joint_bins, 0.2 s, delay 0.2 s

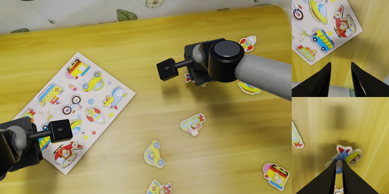R joints -51 37 -70 -98 -16 44 -65, 441 -110 59, -1 0 -100, 99 15 -1, 11. L joints -54 88 -80 -130 4 40 -44, 277 302 108, 0 0 -100, -98 -20 0, 35. Camera 128 55 869, 31 -3 -95, -9 -100 0

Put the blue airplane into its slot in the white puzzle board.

124 119 121 130 118 110 124 0 128 128 128 128 128 128 128 102
